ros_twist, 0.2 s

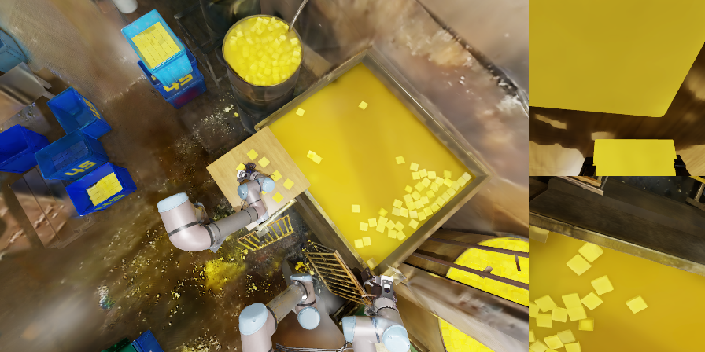R 375 -409 1071, 49 0 -87, 2 100 1, 88. L 459 440 743, 5 73 -69, -100 7 1, 50. Camera 323 160 2077, 13 9 -99, 57 -82 0

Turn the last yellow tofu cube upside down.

right_twist: {linear: {x: 0.000, y: 0.000, z: 0.000}, angular: {x: 0.00, y: 0.00, z: 0.00}}
right_gripper: {position: 0.088}
left_twist: {linear: {x: -0.002, y: -0.001, z: 0.031}, angular: {x: -0.69, y: 0.06, z: 0.00}}
left_gripper: {position: 0.050}
